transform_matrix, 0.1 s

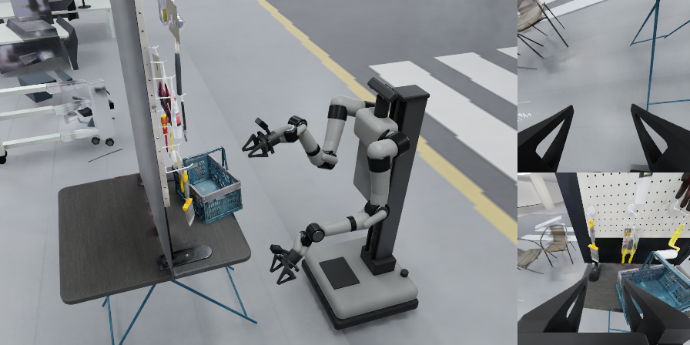R 634 33 359, 95 16 -27, 15 -99 -5, 55. L 591 280 -106, 74 14 -66, -1 -97 -22, 90. Base. Camera 1054 1512 1311, -25 -79 -56, -95 30 0
right matrix: 0.271 0.150 0.951 0.634 -0.012 -0.987 0.159 0.033 0.963 -0.054 -0.265 0.359; gripper: 0.055
left matrix: 0.670 -0.014 0.742 0.591 -0.175 -0.975 0.140 0.280 0.722 -0.224 -0.655 -0.106; gripper: 0.090
base: 0.000 0.000 0.000

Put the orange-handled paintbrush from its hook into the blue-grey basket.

right gripper: 0.054
left matrix: 0.670 -0.014 0.743 0.591 -0.177 -0.974 0.141 0.280 0.721 -0.226 -0.655 -0.106; gripper: 0.089
base: 0.001 0.000 0.000
